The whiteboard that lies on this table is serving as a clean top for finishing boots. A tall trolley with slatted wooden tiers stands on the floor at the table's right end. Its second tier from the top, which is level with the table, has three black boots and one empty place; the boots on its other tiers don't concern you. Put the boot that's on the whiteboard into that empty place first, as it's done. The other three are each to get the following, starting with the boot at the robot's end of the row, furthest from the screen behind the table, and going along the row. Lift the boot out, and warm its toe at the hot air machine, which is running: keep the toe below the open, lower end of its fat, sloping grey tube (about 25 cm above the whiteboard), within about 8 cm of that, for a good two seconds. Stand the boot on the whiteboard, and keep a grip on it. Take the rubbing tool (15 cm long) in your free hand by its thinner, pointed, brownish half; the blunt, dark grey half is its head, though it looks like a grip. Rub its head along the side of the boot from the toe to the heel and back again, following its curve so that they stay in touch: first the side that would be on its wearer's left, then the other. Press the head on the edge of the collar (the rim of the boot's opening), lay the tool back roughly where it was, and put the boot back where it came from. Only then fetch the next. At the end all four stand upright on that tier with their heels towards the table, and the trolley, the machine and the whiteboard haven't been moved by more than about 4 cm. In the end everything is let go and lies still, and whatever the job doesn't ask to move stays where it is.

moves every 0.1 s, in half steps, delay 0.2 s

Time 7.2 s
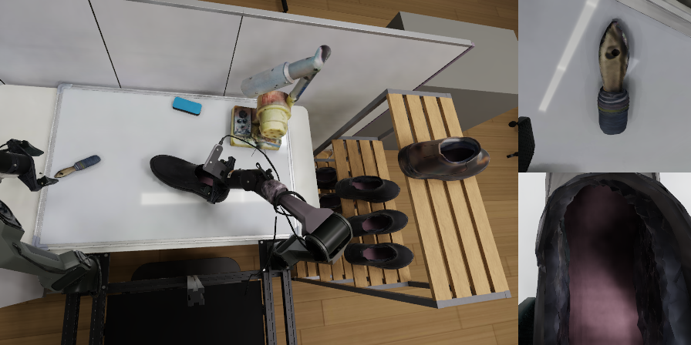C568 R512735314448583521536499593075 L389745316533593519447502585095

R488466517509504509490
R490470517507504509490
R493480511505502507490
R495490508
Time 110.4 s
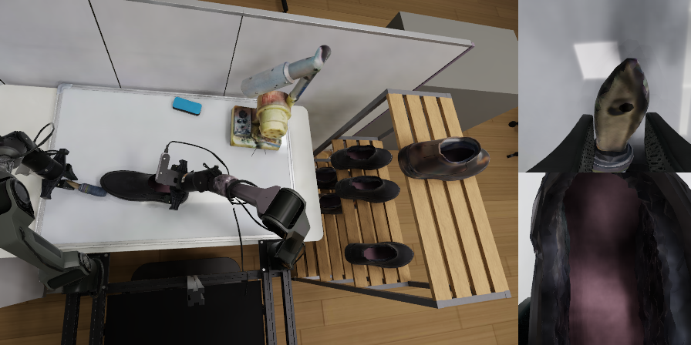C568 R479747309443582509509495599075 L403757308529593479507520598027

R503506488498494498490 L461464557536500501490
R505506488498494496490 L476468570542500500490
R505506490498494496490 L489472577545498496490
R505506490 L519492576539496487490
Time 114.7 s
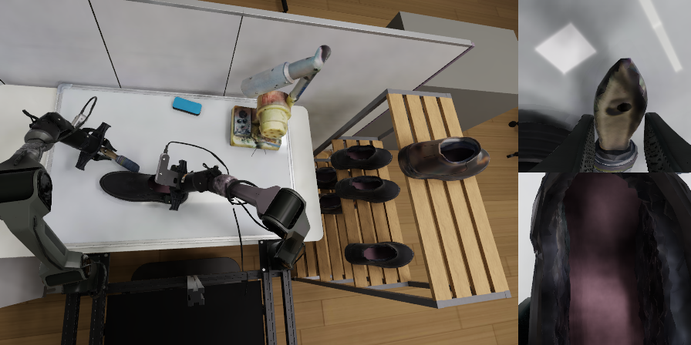C568 R479747308443582509508495600075 L430755337543590500544480588026

R505506492 L560504485496518500490
R505506492 L558506485494514499490
R505506492 L558504485494512499490
R505504494 L560504483494510499490
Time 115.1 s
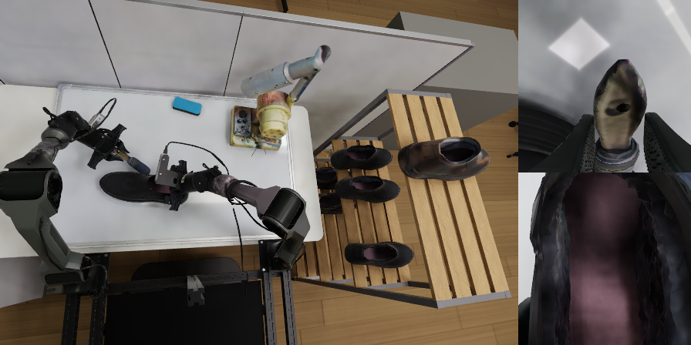C568 R479747308443582508507495600075 L440754337542591496553479582026

R505504494 L562504485496508500490
R505504494 L561502487496508500490
R504506496 L563502489496508500490
R504504496 L563502491498508500490
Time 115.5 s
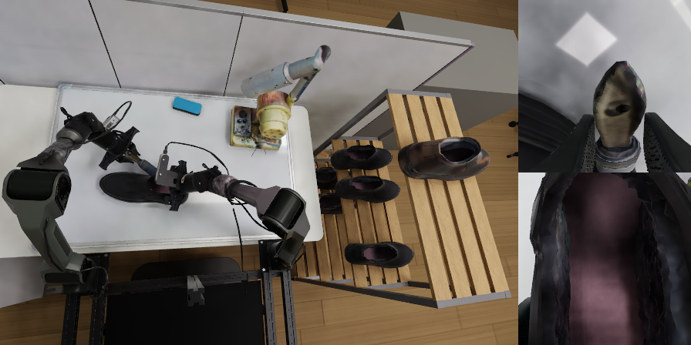C568 R479747308444582508507495600075 L449754335542591492558480579025

R504504496 L565500494498510500490
R504504498 L565502496498512500490
R504504498 L566504498498514500490
R504504498 L565504496498514500490
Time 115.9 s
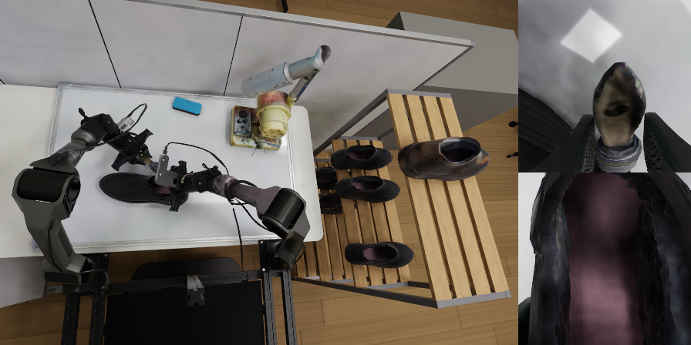C568 R479747308444582508507495600075 L458753334541591491561480577025

R504504498 L563504495500516500490
R504504498 L557506493500514502490
R504504498 L553506489500514502490
R504504498 L543508488498512502490
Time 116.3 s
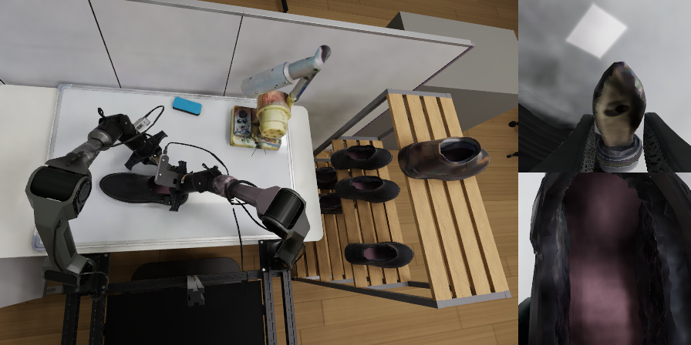C568 R479747307444582508507496600075 L470753335541591488568478570025

R504504498 L533508487498510502490
R504504498 L519508492498506502490
R504504498 L508508495
R504504500 L502508496
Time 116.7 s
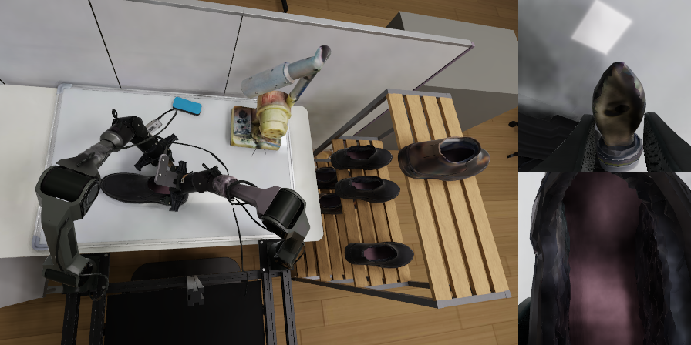C568 R479747307444582507507496600075 L477753333540590486572478566025

R504504500 L500508498
R504504500 L500508498
R504504498 L500506498
R504504500 L498506498
R504504498 L498504498
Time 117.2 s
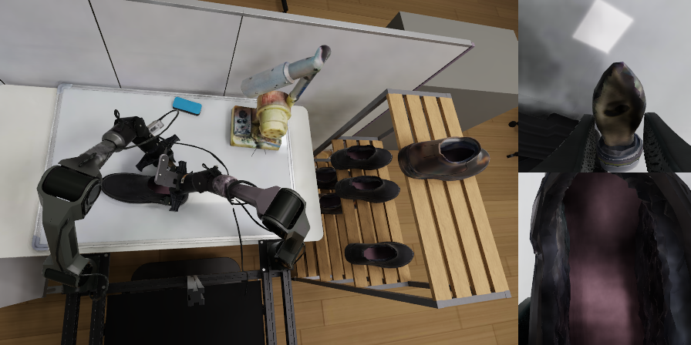C568 R479747307444582507507496600075 L478753333540590486572478565025

R504504500 L498504500
R504504500 L498504500
R504504500
R504504500
R504504498
R504504500 L489500511496514498490
R504504500 L478496522491530493490
R504504500 L460496521493522493490
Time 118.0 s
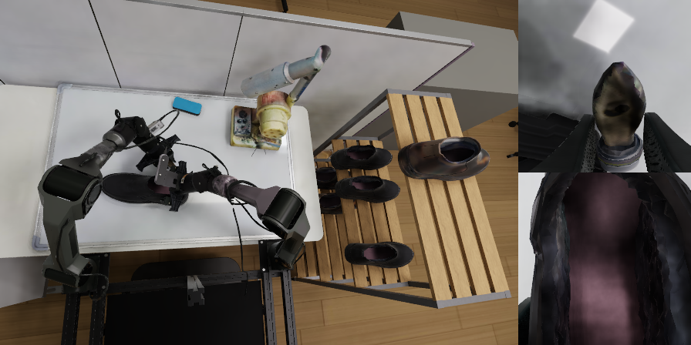C568 R479747307444582507507496600075 L478753333540590485573479565025

R504504498 L445496513494506495490
R504504500 L435494504496492500490
R504504500 L432494498496488500490
R504504500 L428494494498486500490
